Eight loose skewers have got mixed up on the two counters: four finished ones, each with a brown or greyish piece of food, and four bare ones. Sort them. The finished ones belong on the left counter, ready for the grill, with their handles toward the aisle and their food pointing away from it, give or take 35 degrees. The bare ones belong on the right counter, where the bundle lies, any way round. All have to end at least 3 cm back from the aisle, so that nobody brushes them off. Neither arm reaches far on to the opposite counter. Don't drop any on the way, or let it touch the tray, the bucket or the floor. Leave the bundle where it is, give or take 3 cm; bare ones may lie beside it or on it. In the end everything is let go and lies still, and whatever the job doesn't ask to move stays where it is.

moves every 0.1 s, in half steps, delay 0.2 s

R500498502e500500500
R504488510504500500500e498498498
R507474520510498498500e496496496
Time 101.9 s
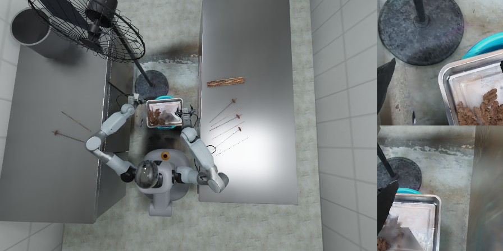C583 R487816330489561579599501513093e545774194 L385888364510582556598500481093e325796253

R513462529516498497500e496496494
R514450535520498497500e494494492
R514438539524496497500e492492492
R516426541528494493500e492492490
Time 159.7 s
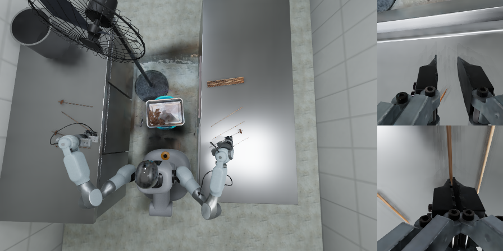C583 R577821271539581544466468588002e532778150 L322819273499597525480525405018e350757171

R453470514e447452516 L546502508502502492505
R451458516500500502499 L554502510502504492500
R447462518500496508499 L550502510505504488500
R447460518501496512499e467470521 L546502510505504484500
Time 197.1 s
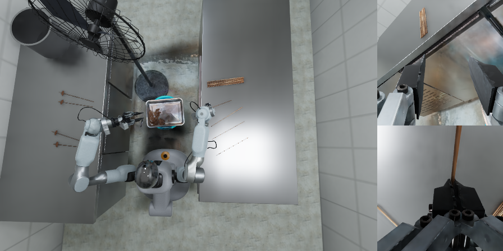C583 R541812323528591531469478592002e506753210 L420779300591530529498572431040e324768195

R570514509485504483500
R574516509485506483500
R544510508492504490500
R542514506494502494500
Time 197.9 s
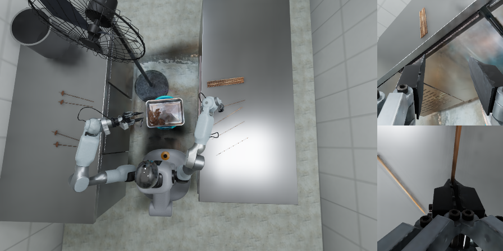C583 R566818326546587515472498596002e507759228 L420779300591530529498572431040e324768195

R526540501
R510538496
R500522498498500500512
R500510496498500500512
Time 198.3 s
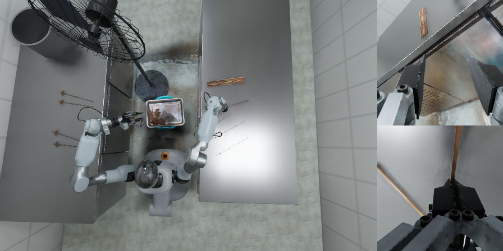C583 R573825327547587514473499596002e510761230 L420779300591530529498572431040e324768195

R502502498500500500509
hold
hold
hold
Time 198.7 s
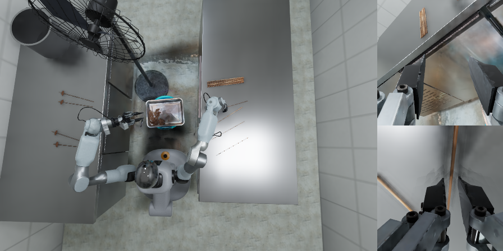C583 R573827327547587514473499596013e510761230 L420779300591530529498572431040e324768195

hold
R500494498
R500484500
R500468502
R500458504
R486458499502500498505
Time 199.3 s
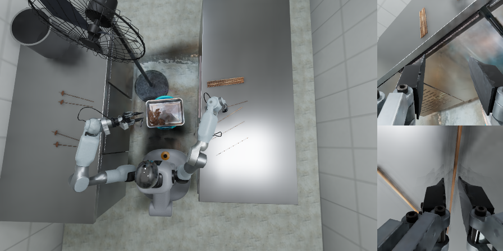C583 R573825326547587513473500596013e510761230 L420779300591530529498572431040e324768195

R472460493502500494505
R455456486505498488508
R445456479505498484506e458468452
R457470482503498488500e474478463
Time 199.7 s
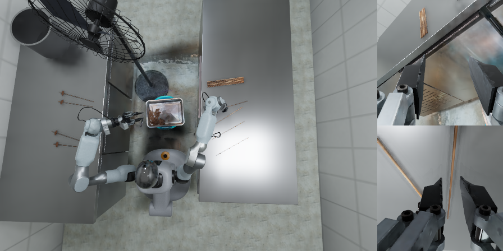C583 R570818325550585514473499596017e507759228 L420779300591530529498572431040e324768195

R461478484502498490506
R463478482503500488505
R461474486502500490500
R468480489502500492500
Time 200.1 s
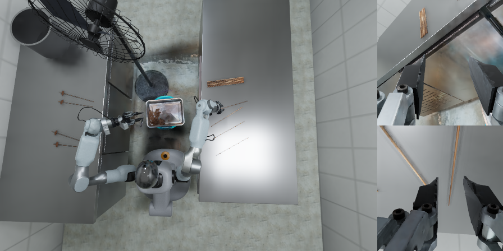C583 R561810321559579517473499596025e500754220 L420779300591530529498572431040e324768195

R482488493
R484490495502498496500e509496484
R484490495e513498485
R480492495500498498500
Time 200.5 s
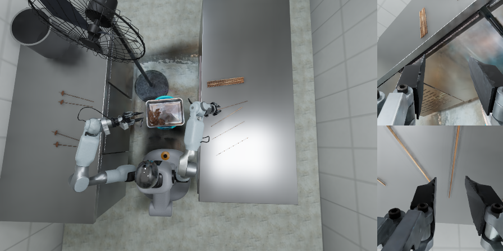C583 R557807319562576518473499596026e496753217 L420779300591530529498572431040e324768195

R484490495
R486490495
R486490495502500498500
R486490495
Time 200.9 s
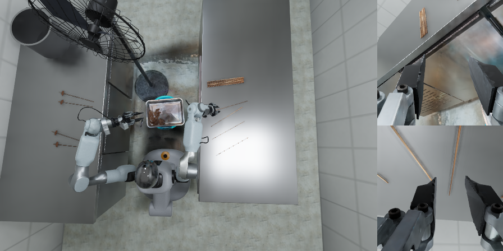C583 R554806318563576518473500596026e496752215 L420779300591530529498572431040e324768195

R490494500e508500494
R494496502e510500496
R496500502
hold
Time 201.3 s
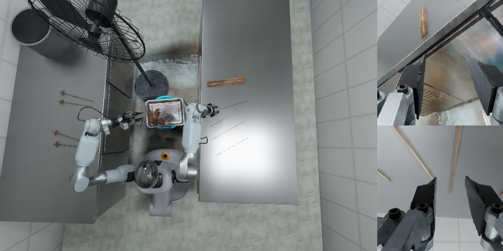C583 R553805317563575518473499596026e496752214 L420779300591530529498572431040e324768195

hold
hold
hold
hold
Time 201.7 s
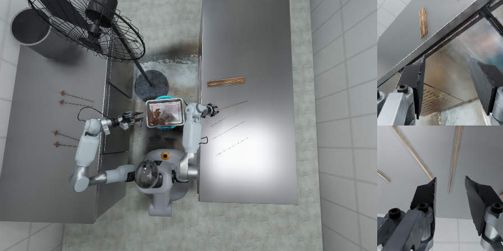C583 R552805317563575519473499596026e497752214 L420779300591530529498572431040e324768195

hold
hold
hold
hold
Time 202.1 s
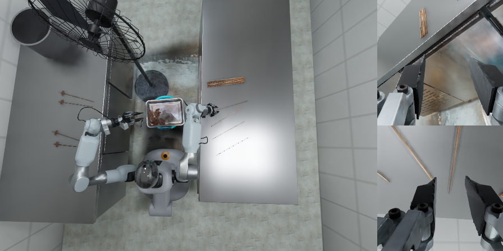C583 R552805317563575519473499596026e497752214 L420779300591530529498572431040e324768195

hold
hold
hold
hold
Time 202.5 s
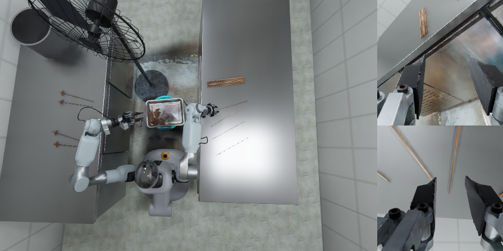C583 R552805317563575519473499596026e497752214 L420779300591530529498572431040e324768195

done
